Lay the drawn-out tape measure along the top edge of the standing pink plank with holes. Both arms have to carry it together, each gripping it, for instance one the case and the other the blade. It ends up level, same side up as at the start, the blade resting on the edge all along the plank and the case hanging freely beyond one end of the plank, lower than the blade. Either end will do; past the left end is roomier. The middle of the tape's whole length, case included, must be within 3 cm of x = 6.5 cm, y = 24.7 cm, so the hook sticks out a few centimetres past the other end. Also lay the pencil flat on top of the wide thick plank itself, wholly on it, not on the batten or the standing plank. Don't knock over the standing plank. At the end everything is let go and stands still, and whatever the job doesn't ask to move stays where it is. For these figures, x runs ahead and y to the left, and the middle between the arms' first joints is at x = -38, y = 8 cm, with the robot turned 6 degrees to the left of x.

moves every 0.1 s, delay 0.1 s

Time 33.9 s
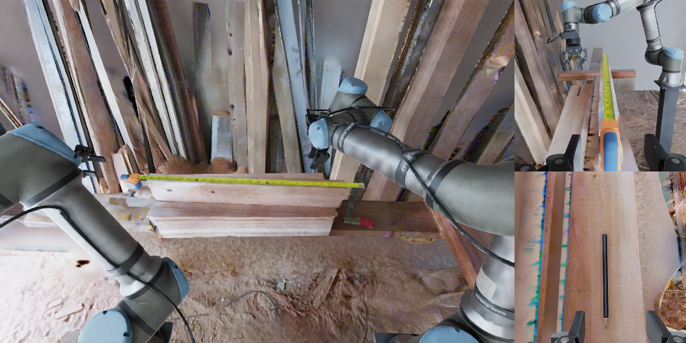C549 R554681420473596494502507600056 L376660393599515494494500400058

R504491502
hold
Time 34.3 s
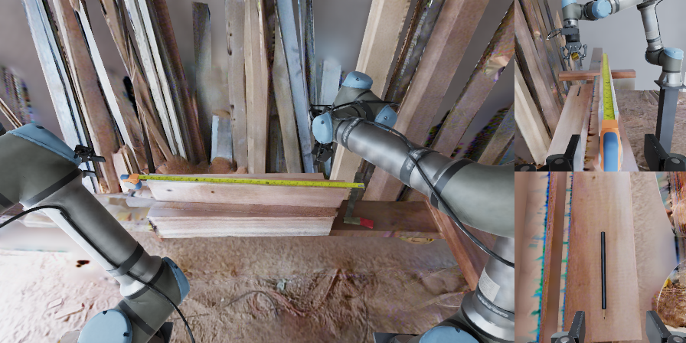C549 R555678421473596494502507600056 L376660393599515494494500400058

hold
hold
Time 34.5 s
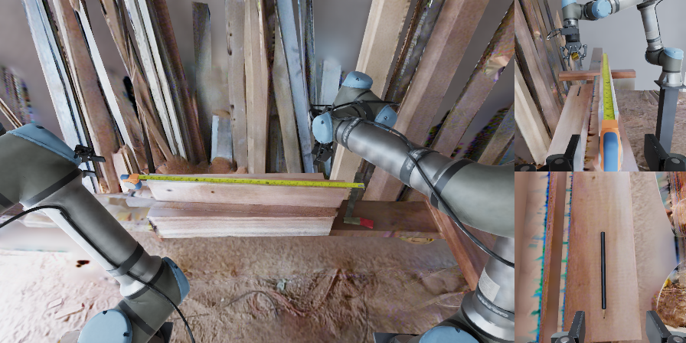C549 R555678421473596495502506600056 L376660393599515494494500400058

hold
hold
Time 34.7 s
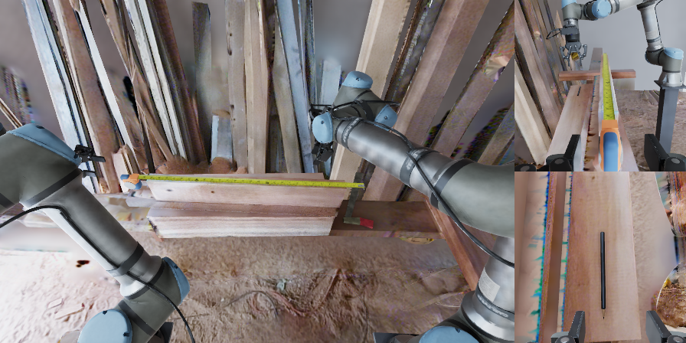C549 R555678421473596495502506600056 L376660393599515494494500400058

hold
hold
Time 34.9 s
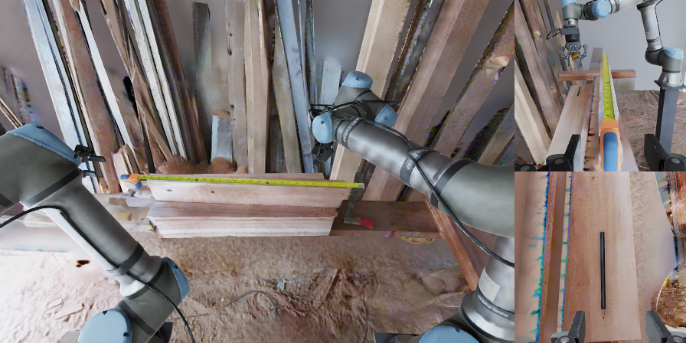C549 R555678421473596495502506600056 L376660393599515494494500400058

hold
hold
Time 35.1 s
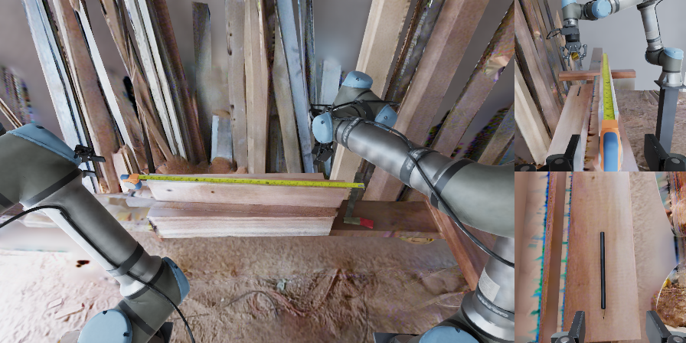C549 R555678421473596495502506600056 L376660393599515494494500400058

hold
hold
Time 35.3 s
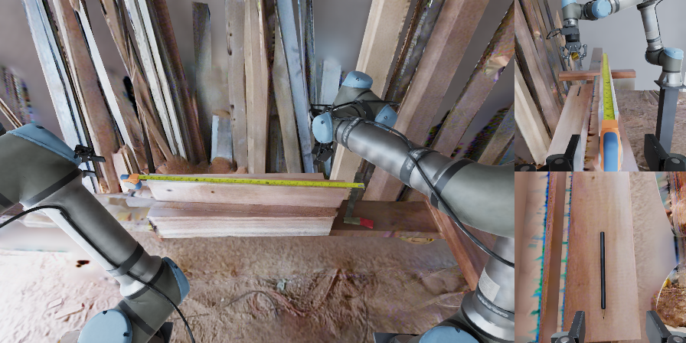C549 R555678421473596495502506600056 L376660393599515494494500400058

done
